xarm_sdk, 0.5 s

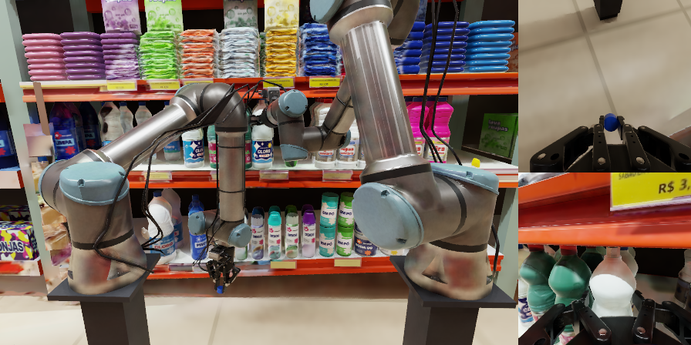R 568 40 764, 91 32 -26, 33 -94 0, 78. L 414 195 173, -14 12 -98, 34 94 6, 27. Camera -553 -1 866, 97 5 -25, 4 -100 -2
right.set_servo_cartesian([568.0, 40.4, 763.9, -179.3, -74.8, 18.8])
right.set_gripper_position(755)
left.set_servo_cartesian([413.8, 195.4, 172.7, 176.3, -9.8, 160.7])
left.set_gripper_position(258)

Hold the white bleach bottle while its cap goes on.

right.set_servo_cartesian([571.0, 39.6, 763.9, -179.5, -74.7, 19.0])
right.set_gripper_position(749)
left.set_servo_cartesian([413.8, 195.3, 172.7, 176.3, -9.8, 160.8])
left.set_gripper_position(0)
